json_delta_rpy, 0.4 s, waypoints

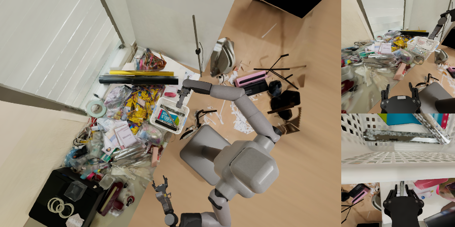R 571 -165 16, 10 4 -99, 93 34 10, 28. L 259 426 154, 74 -32 -59, -40 -92 -1, 70. Camera 395 158 1406, 10 -10 -99, -74 -68 0

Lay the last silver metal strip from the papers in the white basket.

{"right": {"position": {"x": 0.9, "y": 0.2, "z": -5.9}, "grip": 0.00}}
